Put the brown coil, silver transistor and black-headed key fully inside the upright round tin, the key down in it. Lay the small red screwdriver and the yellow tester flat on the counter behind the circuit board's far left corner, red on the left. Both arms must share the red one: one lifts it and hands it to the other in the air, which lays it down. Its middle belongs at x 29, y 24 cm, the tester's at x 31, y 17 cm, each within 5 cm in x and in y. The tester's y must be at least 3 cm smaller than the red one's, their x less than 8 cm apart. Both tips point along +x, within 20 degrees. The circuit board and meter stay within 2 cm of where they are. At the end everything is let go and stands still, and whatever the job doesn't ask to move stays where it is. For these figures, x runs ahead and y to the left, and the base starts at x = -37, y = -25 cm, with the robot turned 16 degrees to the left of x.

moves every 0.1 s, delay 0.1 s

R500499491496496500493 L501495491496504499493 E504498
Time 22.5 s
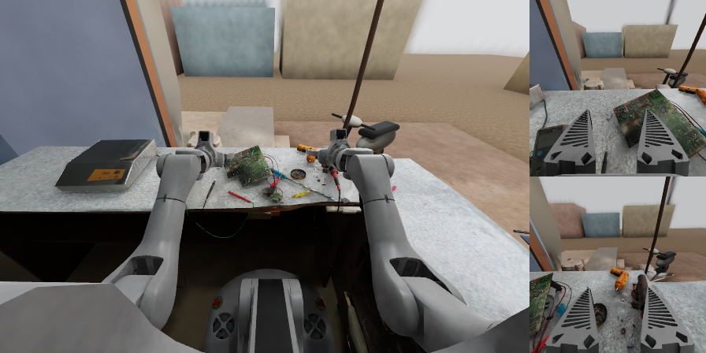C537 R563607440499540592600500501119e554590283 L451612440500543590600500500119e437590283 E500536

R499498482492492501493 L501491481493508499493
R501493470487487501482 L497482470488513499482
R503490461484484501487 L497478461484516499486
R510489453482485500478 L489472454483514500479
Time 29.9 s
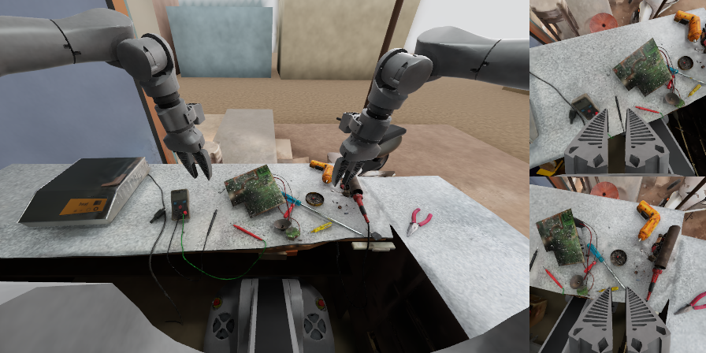C536 R563600377491598516597505525030e616521305 L452595378509598515596495474041e402495304 E500536

R483520512500515506500
R478525516500520507500e500501500
R475528518500522507500e499500501
R472519526503522508500
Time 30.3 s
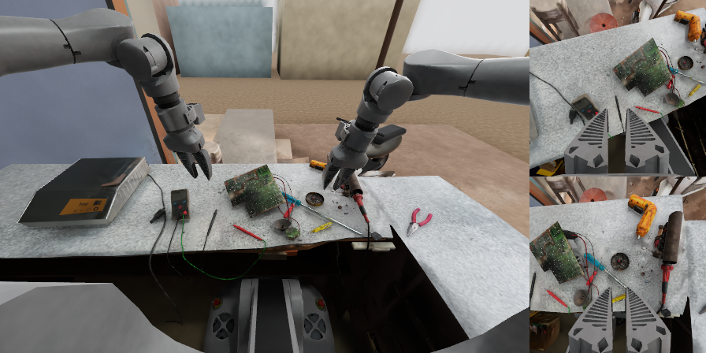C536 R557609383487597519599512502030e616524305 L452595378509598515596495474041e402495304 E500536

R472522524502522508500
R473529518501523508500
R474529517501521508500e492509506
R474527516500520508500e490509507
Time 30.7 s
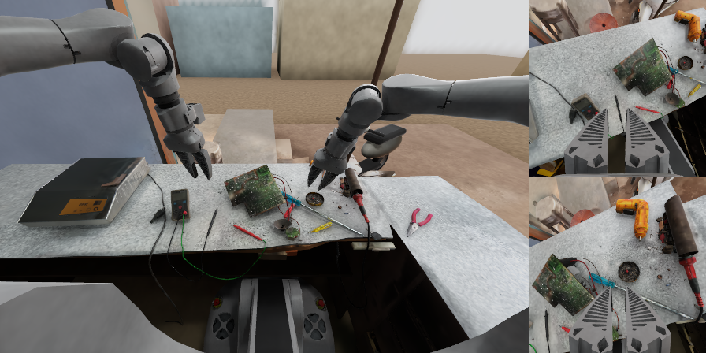C536 R547618393484595527593523471030e613528307 L452595378509598515596495474041e402495304 E500536

R480516516501515506500
R485513511501511504500
R492509504500506502500
R494504500
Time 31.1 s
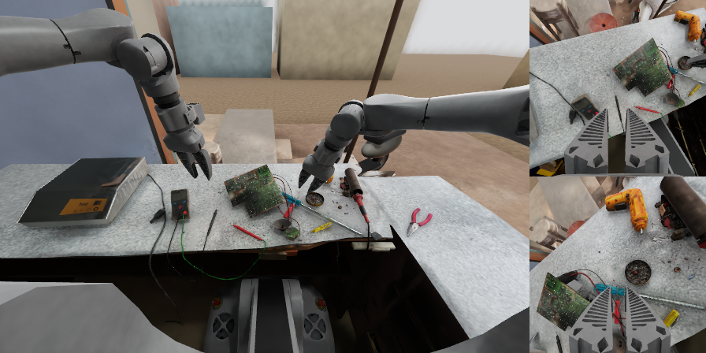C536 R541624398484594531583530454030e611530309 L452595378509598515596495474041e402495304 E500536

R496501499
R497500499
R498500499
hold
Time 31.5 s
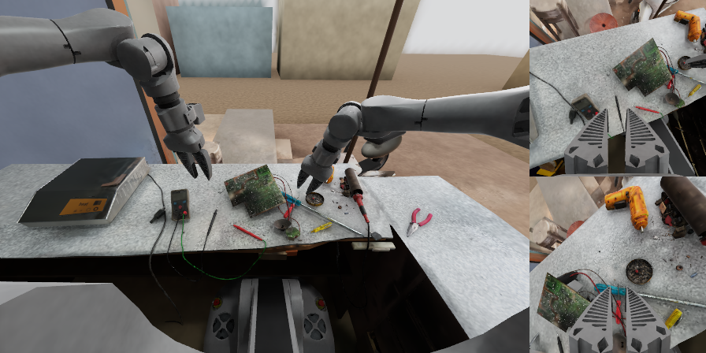C536 R540625398484594531583530453030e610531309 L452595378509598515596495474041e402495304 E500536

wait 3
R499504501500500500492
R498508503500500500492
R497512505500500500492
R498515505
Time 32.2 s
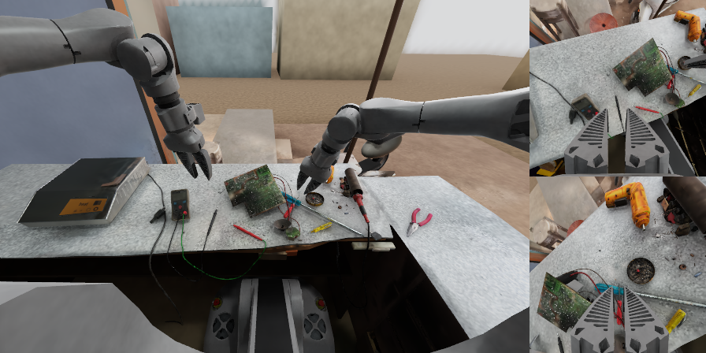C536 R538626399483594531583531453021e609532310 L452595378509598515596495474041e402495304 E500536

R498518505
R499519505
R499517504
R500515503
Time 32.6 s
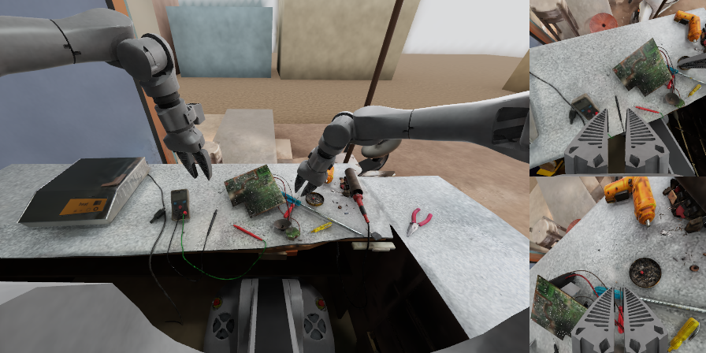C536 R537632401482593531582531453018e606535311 L452595378509598515596495474041e402495304 E500536

R501511502
R501508501
R501505501
R502503500
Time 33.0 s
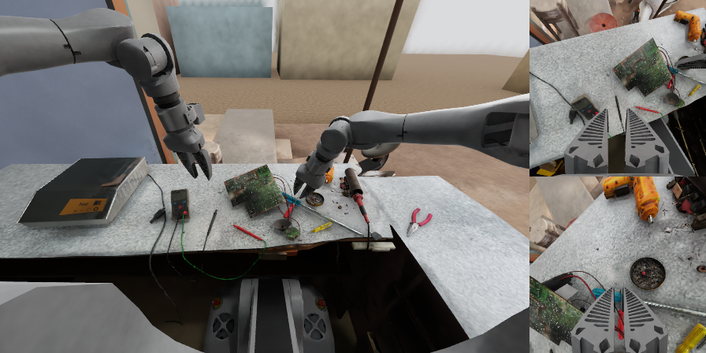C536 R536635402482594531582531453018e605536312 L452595378509598515596495474041e402495304 E500536

R503502500
R503502500
R503502500
R502502500
hold
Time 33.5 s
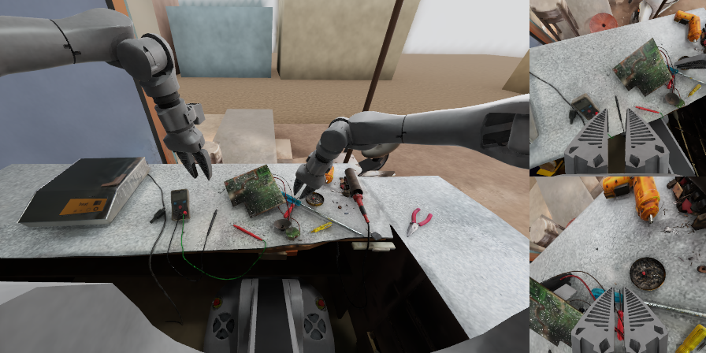C536 R536636402483594531583531453018e605536312 L452595378509598515596495474041e402495304 E500536

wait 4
R500500500500500500492
R500500500500500500492
R500500500500500500490
R500500500500500500492
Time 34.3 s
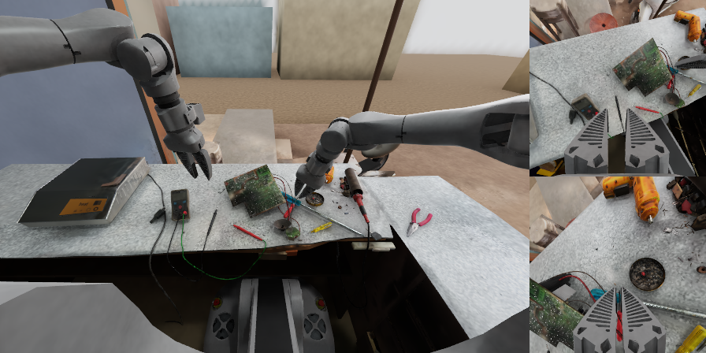C536 R537636402483594531583530453007e605536312 L452595378509598515596495474041e402495304 E500536

hold
hold
hold
hold
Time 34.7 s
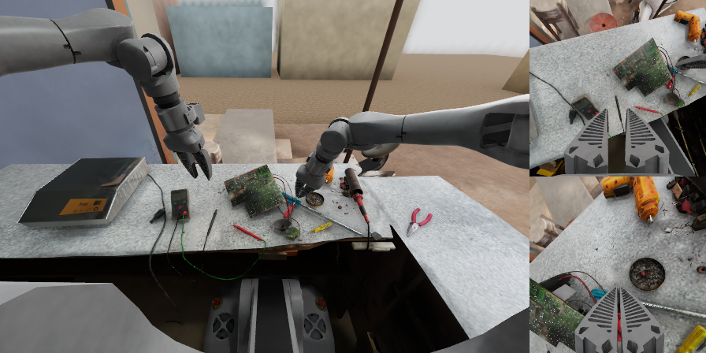C536 R537636402483594531583530453002e605536312 L452595378509598515596495474041e402495304 E500536

R505497501503500498498
R510494501505500497498
R514490502507501496498 L512499500503499497500
R516486504509501495498 L523499499505497494500e490494486
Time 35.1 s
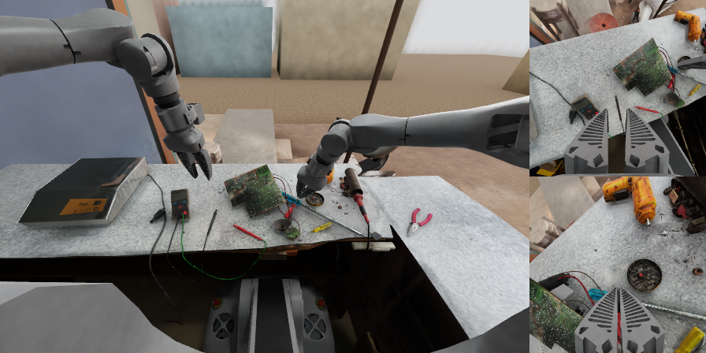C536 R539636402486593535584530455002e607536310 L453595378510598516596495474041e401495303 E500536

R522486505507500496498 L536498498508494489500e483496478
R528487506504500498498 L546491501512493486500
R521470506502500503498 L551492499513493485500
R510452505501499508498 L551496496512493484500
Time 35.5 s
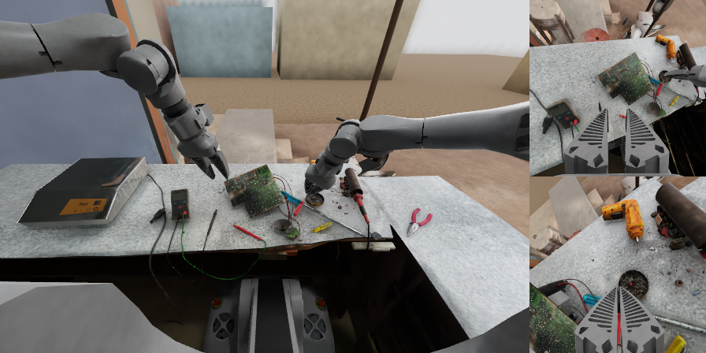C536 R548631403490590541585530457002e613533306 L469594376524593529596482478041e395496296 E500536

R497440506501495511498 L552498495511492484500
R490438505500491511498 L552498496511492484500
R475445505499485510498 L553496496511492484500
R463452505498479508498 L553496494511493484500
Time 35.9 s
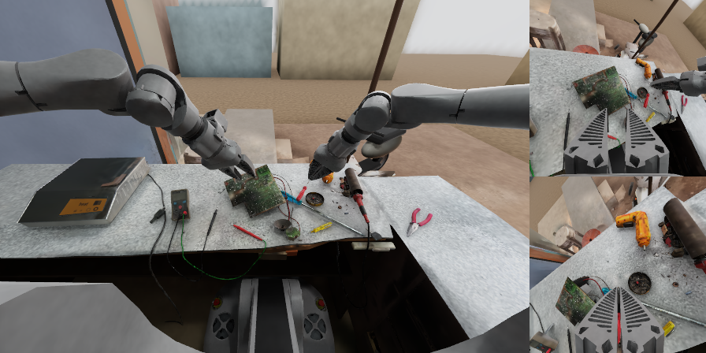C536 R545611403473588539585541465002e616527304 L491592375539579546592464483041e389503290 E500536

R453460503497475506498 L552498493510493484500
R450463503497474506498 L550500492509493484500
R458471501497479505498e445500536 L540501493507495488500
R467478500498485503498e446503528 L531502492504497491500
